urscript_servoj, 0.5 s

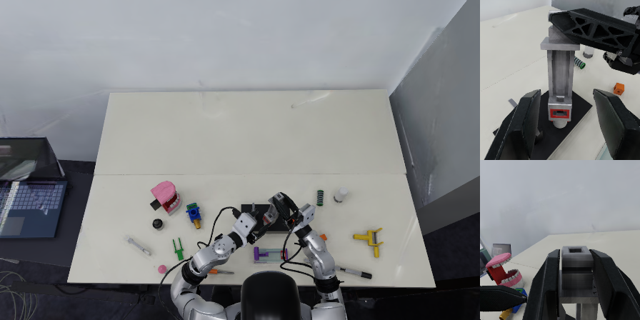R joints -12 -13 3 -28 40 26 11, 338 -56 199, 81 56 18, 58 -76 -29, 24. L joints -31 32 -11 -43 -64 66 13, 283 -4 166, 61 -73 -31, -75 -65 8, 46. Camera -9 57 1138, 45 0 -89, -2 -100 -1
servoj([-0.2098, -0.2350, 0.0501, -0.4840, 0.6948, 0.4517, 0.1849]) # right
rq_move(180) # right
servoj([-0.5349, 0.5594, -0.1894, -0.7521, -1.1122, 1.1459, 0.2246]) # left
rq_move(113) # left

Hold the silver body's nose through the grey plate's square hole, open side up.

servoj([-0.2132, -0.2276, 0.0673, -0.5130, 0.7094, 0.4626, 0.1823]) # right
rq_move(255) # right
servoj([-0.5319, 0.5671, -0.1897, -0.7479, -1.0898, 1.1308, 0.2113]) # left
rq_move(111) # left
